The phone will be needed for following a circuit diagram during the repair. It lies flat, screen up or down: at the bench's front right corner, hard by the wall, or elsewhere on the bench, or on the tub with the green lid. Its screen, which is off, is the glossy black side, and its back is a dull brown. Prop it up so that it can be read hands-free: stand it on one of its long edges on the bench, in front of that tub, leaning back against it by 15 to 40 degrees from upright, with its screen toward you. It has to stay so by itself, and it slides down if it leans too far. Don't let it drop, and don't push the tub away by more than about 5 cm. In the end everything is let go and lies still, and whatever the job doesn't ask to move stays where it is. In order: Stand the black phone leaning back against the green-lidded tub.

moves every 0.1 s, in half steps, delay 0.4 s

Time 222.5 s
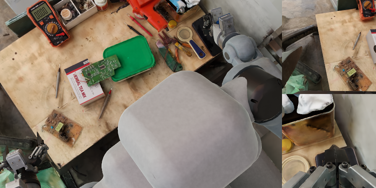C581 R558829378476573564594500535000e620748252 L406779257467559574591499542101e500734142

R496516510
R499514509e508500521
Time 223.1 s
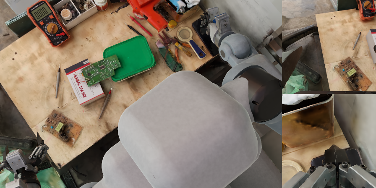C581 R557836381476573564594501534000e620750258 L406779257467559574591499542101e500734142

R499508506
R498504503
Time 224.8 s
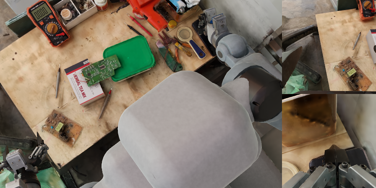C581 R556840382476573564594500534000e620751262 L406779257467559574591499542101e500734142

R500500500500500500500
hold
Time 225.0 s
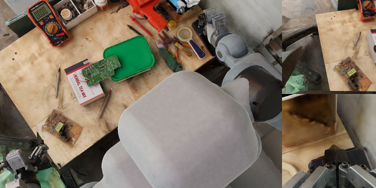C581 R555841383476572565594500534000e620751262 L406779257467559574591499542101e500734142

hold
R500498500
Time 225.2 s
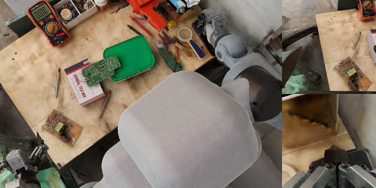C581 R555841383476572565594500534000e620751263 L406779257467559574591499542101e500734142

hold
R508498486
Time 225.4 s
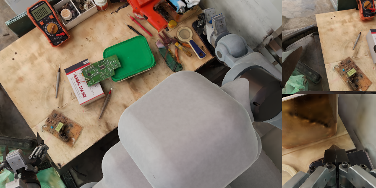C581 R555841383476572565594500534000e621751263 L406779257467559574591499542101e500734142

R515498472
R523500460
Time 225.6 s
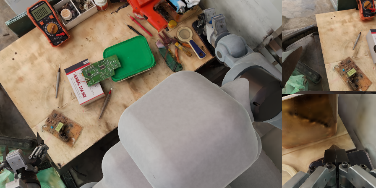C581 R555841383476572565594500534000e621751263 L406779257467559574591499542101e500734142

R526500455
R528502451
R528504451
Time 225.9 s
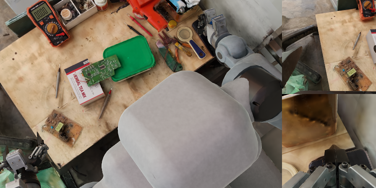C581 R556841382476572566594500534000e621750262 L406779257467559574591499542101e500734142

R521506459
R518508467
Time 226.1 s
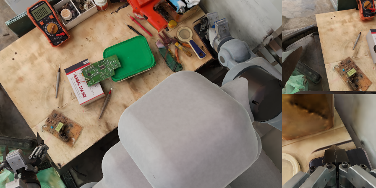C581 R558840378476571566594500534000e623748259 L406779257467559574591499542101e500734142

R509488482
R503468492
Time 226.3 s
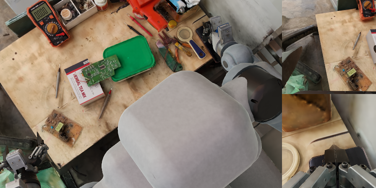C581 R561840373476571566594500534000e624745255 L406779257467559574591499542101e500734142

R497442489e505478473
R494422482e509466463
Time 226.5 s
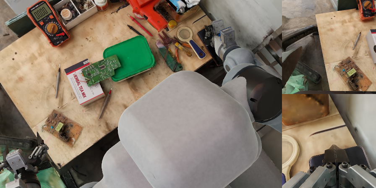C581 R562840371476571566594500534000e625743254 L406779257467559574591499542101e500734142

R495446485
R497476498
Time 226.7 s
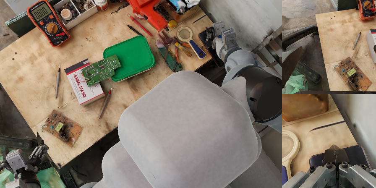C581 R563838369476573565594500534000e626741251 L406779257467559574591499542101e500734142

R499494502
hold
